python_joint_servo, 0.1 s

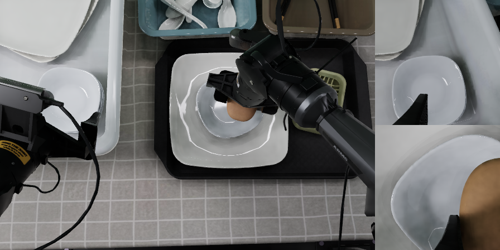R joints 33 107 -79 -2 65 51, 311 -98 88, 4 0 -100, -28 -96 -1, 58. L joints -27 58 -48 8 43 -12, 266 197 220, 63 -19 -76, -29 -96 0, 99. Camera 133 11 782, 19 0 -98, -3 -100 0
right.servo_j([0.571, 1.863, -1.386, -0.026, 1.129, 0.888])
right.gripper.move(0.058)
left.servo_j([-0.467, 1.013, -0.839, 0.144, 0.755, -0.214])
left.gripper.move(0.099)

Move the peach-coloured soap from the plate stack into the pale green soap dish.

right.servo_j([0.478, 1.756, -1.327, -0.024, 1.168, 0.785])
right.gripper.move(0.053)
